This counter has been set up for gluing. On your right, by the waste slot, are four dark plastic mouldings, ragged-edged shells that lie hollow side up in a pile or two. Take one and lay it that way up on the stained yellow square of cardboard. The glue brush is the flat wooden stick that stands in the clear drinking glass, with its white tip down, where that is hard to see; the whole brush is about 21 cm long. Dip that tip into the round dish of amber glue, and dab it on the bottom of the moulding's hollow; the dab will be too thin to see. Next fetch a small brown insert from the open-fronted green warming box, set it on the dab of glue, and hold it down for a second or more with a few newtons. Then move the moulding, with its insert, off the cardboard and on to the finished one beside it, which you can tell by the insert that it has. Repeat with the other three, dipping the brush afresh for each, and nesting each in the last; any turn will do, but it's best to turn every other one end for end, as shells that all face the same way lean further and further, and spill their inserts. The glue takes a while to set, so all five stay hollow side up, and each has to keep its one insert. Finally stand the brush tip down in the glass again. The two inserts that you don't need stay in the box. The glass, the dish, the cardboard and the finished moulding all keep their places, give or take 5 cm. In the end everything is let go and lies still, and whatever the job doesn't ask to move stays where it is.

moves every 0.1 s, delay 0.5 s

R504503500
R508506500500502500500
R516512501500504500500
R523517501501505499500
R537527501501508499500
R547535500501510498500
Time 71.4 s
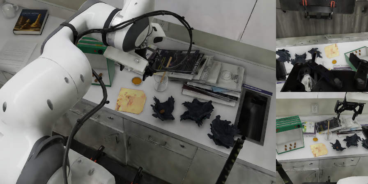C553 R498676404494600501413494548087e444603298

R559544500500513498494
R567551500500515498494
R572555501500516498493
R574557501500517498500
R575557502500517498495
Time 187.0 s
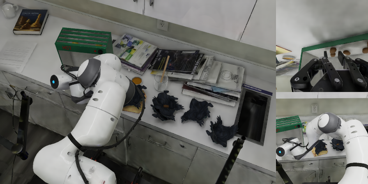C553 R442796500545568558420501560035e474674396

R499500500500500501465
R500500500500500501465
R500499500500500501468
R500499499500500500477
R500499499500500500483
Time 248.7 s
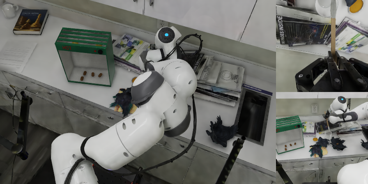C553 R538741505507581558401500511012e519656359

R504501503500503499490
R503501502500503499490
R502502501500503499490
R501502501
R501502500
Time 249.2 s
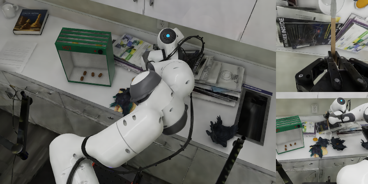C553 R542746508509581558401499517012e518660363

hold
hold
hold
hold
hold
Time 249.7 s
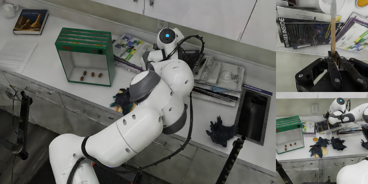C553 R543746509511581557402499519012e517660364

hold
R499507499
R499514498
R499527497
R497537497
R496542497
R496544497
R497542498
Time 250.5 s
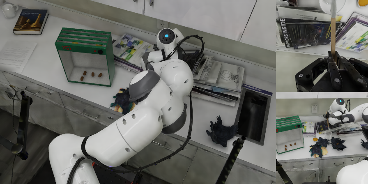C553 R543747509512581557402500520012e517661364

R498539499
R498531501
R499524502
R499514503
R499508504
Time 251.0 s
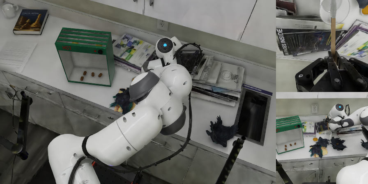C553 R543760506512582557402501520012e517665366

R499504504500500501523
R499503504500500501523
R499503503500500501522
R498504502500500501514
R498504502500500501505
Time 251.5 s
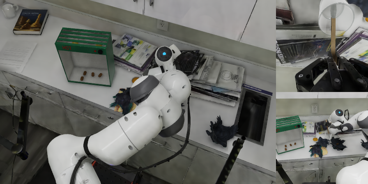C553 R542769505512581557402501519012e517671367

R498503502
R499502501
hold
hold
hold
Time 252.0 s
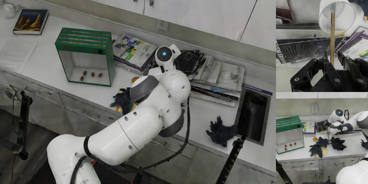C553 R542770505512581557402501520035e517671368

hold
hold
R499493494
R498485489
R496475480
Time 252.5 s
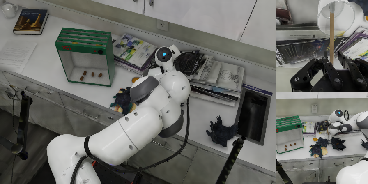C553 R542770506511581557402500520035e517672368

R493466470
R486469459493500501500
R480475450488501503500
R470490438481501505507
R461501429476502507507
R453508419471501508510
R449511413468500509505
R449511410467499509509
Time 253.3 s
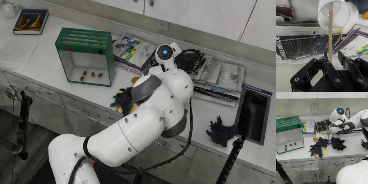C553 R541763503510581557402499519035e519666364

R451509410467499508505
R458510419470499507508
R464511429473500506500
R474518446481500504500
R482525460489500502500
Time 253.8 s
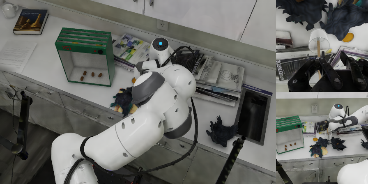C553 R527766482501595531403494522047e519654357

R490525474494500500500
R495524483496500500500
R498515491
R500508496
R501503499
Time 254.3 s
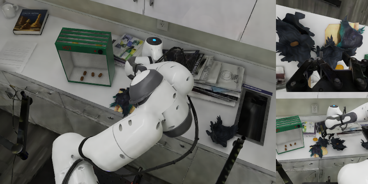C553 R511772459491600499403491524056e518649355

R503501500
R503501500
R503501500
R503500500
R502499500
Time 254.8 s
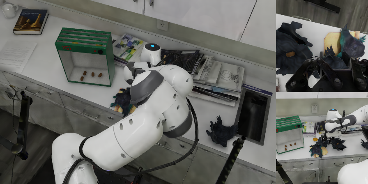C553 R509779454489599494403490524056e519651356

R502497499
R502497499
R501497498
R500498498
R499500498
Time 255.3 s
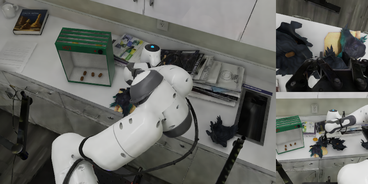C553 R509780454489599494403491524056e518651357

R498501497
R498501497
R498500498
hold
hold
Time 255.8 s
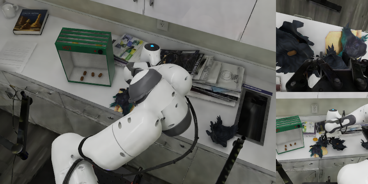C553 R510779454491599494403492524056e518650357

hold
hold
R498507499501501499500
R497514499
R496522498501501498495
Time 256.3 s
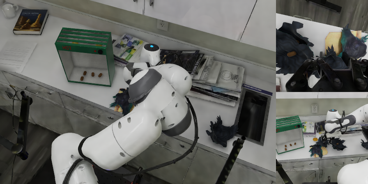C553 R509779454490599494403492524056e518650357

R495528499500501497495
R495528501
R494527504
R495526505
R496526506
R498525507
R498525508
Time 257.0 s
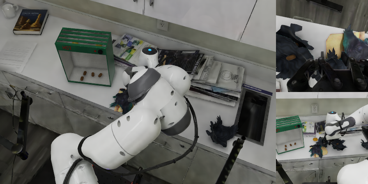C553 R509784452493600494404495526050e517651358

R498520509
R498516510
R498512510
R499510510
R499510509501500500460
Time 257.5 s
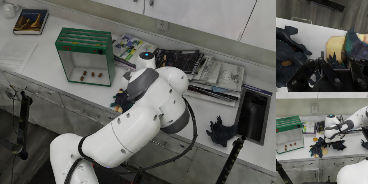C553 R508790450494600493403496526050e517653360

R499510509501500500460
R498510507501500501460
R498508505501500501461
R499505503501500501469
R499503502500500501471
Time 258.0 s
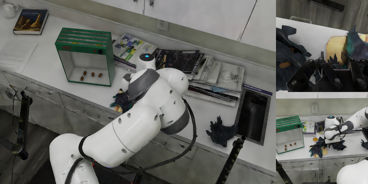C553 R508792451494600494404496526049e517655361

R499502501500500501471
R499502501500500500471
R499502500
R499501500
hold
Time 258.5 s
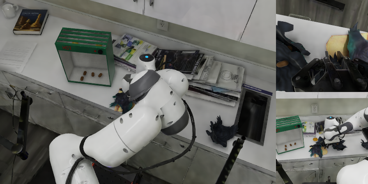C553 R507794452494600495404496526029e518657362

hold
R495498501
R492495502
R489489502
R488482502
R488474500
R489466496
R491456492
R494446486
R497439482497500499490
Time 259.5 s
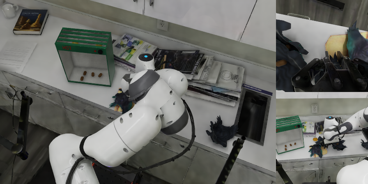C553 R506794454494600495404496526028e517657362

R498435478496499498490
R499444476496499498490
R499454475496498498490
R500468475496498498490
R500479476496498498490
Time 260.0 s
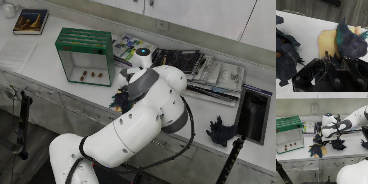C553 R502785458492600498404493526028e517654361

R500485478495498499490
R500486480496498499490
R501486481496498499490
R501486482496498499490
R503486484497498498490
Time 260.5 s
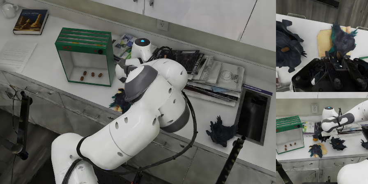C553 R501772458493600499404493527028e515646357

R504487489498498498490
R504490494
R503495498
hold
R500502502
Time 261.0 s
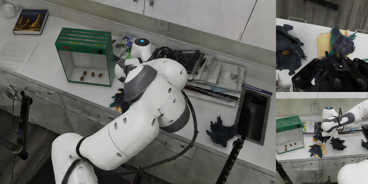C553 R500771455492600496404493527028e515644356

R499503503
R499503503
R500503503
R500503503
R500503503
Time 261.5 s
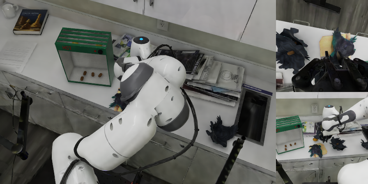C553 R501767452494600494403496526028e513640354

R500503503
R500503503
R500502503
R500502504
R501501503
R501500503
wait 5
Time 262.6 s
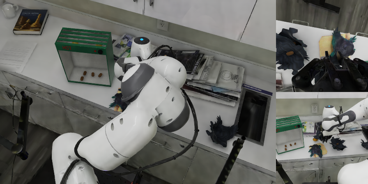C553 R501768452493600494404495526028e514641354

R502496498
R505491497
R515491491499502499490
R524491485498504499490
R539493473496507499490
R550494465495508498490
R561494457494510498490
R569495452494512497490
R573495449493513497490
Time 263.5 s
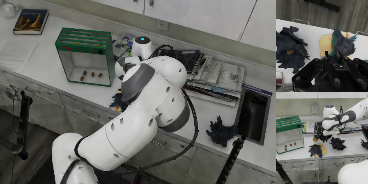C553 R503768453493600495404495526028e514641354

R574495448493513497490
R572495448492513497490
R571495449492513497490
R570495450492513498490
R570495451492513498490
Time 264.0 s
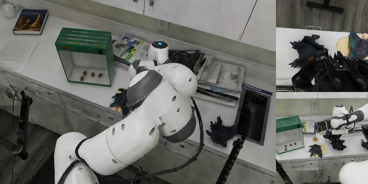C553 R523768441494599491407498538028e518640346

R571495452492513498490
R571497453493513498490
R570499454493513499490
R569502455494513500490
R567505457494514500490
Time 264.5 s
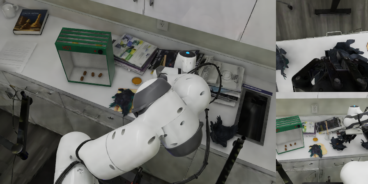C553 R552769422495598483415505553028e521640338

R567507458494514501490
R559510464495513501490
R553512469496512501490
R537521479497509502490
R525529487497506502490
